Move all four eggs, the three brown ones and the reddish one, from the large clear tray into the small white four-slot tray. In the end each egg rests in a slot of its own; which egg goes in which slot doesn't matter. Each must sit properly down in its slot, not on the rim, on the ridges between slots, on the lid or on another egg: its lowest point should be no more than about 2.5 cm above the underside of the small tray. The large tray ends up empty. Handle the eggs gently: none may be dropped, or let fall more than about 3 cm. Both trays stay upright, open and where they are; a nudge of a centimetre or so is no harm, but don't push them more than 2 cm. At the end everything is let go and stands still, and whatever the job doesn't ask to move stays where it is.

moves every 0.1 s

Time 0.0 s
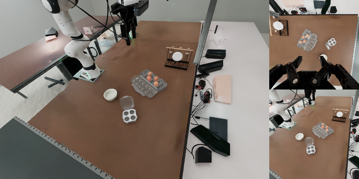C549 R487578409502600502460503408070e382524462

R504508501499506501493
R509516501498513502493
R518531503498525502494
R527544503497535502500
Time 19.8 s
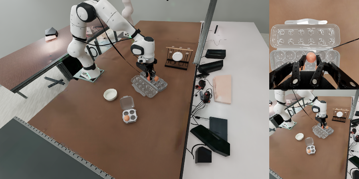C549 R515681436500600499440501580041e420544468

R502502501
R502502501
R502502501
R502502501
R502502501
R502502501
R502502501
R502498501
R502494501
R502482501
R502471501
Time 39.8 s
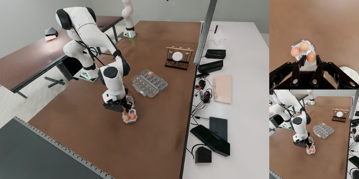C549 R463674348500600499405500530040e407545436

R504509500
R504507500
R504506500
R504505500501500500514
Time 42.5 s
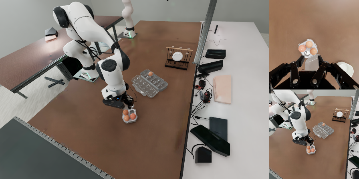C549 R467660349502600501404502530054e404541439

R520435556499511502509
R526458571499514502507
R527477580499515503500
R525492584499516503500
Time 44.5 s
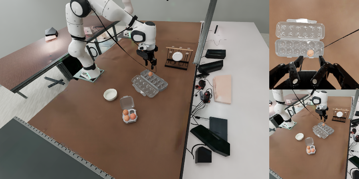C549 R517663452498600501437498578063e412538472

R511538500498505498500
R509519499499504498500
R508506499499504497500
R507499500499503497500
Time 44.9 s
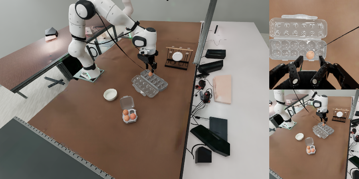C549 R518671452498600501438498578063e417541472

R506497500499503497500
R505498500499503498500
R504499500499503498500
R502499500499503499500
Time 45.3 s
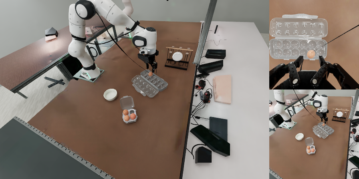C549 R519670452499600500439499579063e417541472

hold
hold
hold
hold
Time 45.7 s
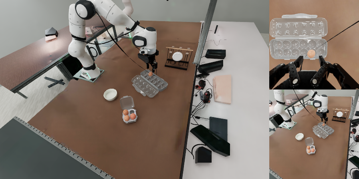C549 R519670452500600500441500581063e417541472

hold
hold
R500509499
R501519499
R502526499
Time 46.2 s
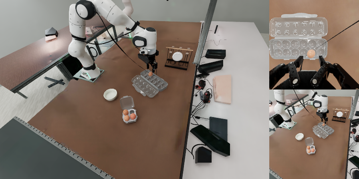C549 R519672452500600500441500580063e417542472

R502531499
R501528500
R501522500
R502514500
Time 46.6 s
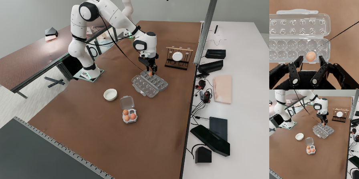C549 R519679452499600498440501580063e421545473

R502508501
R502504501
R502502501
R502503501502500499460
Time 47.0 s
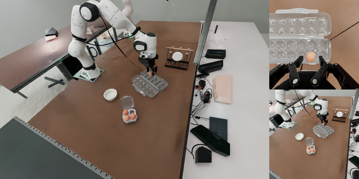C549 R519680452499600498440501580061e421545473

R502503501502500499460
R502503501502500499460
R501503500501500500460
R500502500501499500460
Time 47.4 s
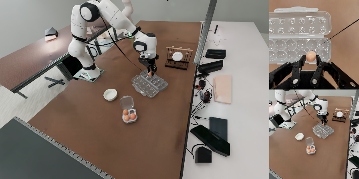C549 R520681452500600499441501581041e421545473

R500502500501499500460
R500502500501499500460
R500502500501499500460
hold
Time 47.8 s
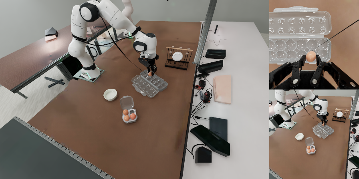C549 R520681452500600500441500581041e421545472

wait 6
R500497500
R500493500
R500482500
R500471500
R499453499
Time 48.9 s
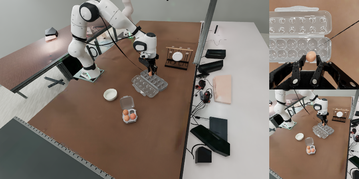C549 R521679452501600500441500581041e420545472

R497438499
R492430482499498502490
R488428463499496502490
R483443437498494503490
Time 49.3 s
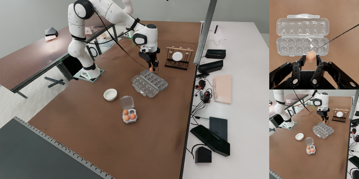C549 R522663448503600502439500579041e415540470

R480458418498493503490
R479475407498492503490
R479486405498491503490
R478492408498491504490
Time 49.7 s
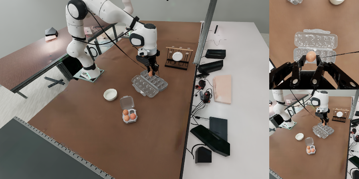C549 R517655421503600501434501575041e412539463

R478495411499490504490
R474496414499490504490
R470496416499490503490
R463495420500491503490
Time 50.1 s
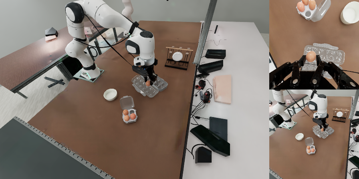C549 R510656393502600499427502568041e413541454

R458494423500491503490
R451494427501491503490
R447494430501491502490
R443497433501491502490
